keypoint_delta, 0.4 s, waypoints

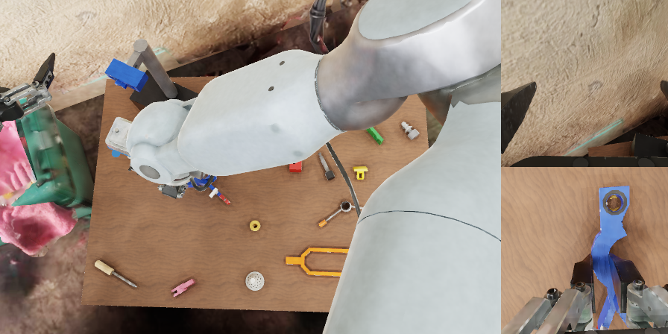R -212 831 203, -16 98 7, 37 -1 93, 15. L -399 584 345, 17 28 95, 98 1 -18, 101. Camera 967, -11 96 26, 99 11 0

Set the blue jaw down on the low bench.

R533501474507500502486500476
